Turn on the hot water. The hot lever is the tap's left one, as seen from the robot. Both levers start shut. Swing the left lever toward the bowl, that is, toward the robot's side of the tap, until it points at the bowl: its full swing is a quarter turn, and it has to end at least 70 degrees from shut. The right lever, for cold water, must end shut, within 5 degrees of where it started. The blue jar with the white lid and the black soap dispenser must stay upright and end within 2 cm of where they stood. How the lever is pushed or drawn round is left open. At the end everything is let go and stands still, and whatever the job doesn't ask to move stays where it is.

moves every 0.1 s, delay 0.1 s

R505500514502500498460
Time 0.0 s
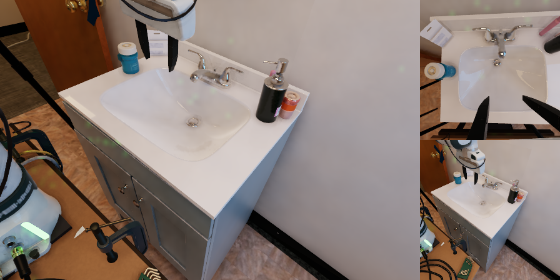C545 R470573385498600505579505439081e404459302

R511500529504501496460
R514500537505501495460
R517501545505501494460
R519502550505502494465
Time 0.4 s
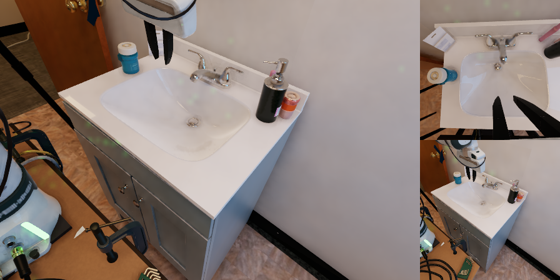C545 R472572390502600509579505439026e405459304

R522503553505502494483
R518503542504502496500
R519503543504502496500
R520503545504502495500
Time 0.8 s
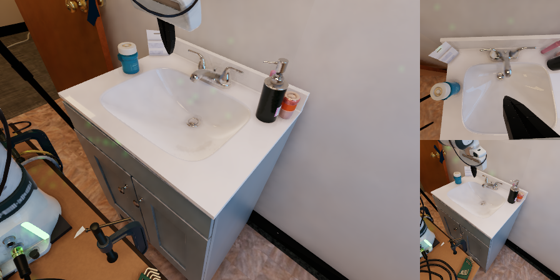C545 R476573403507599515579504439000e412460311

R522502550505502494500
R518502542504502495500
R518503543504502495500
R520504545505502495500
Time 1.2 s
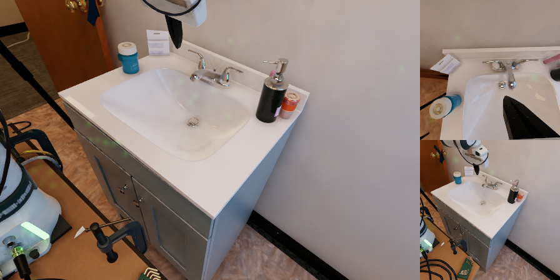C545 R480573414512597519579502439000e418461317

R521503550506502494500
R517503542505501496500
R517506544505501496500
R518508546505501495500
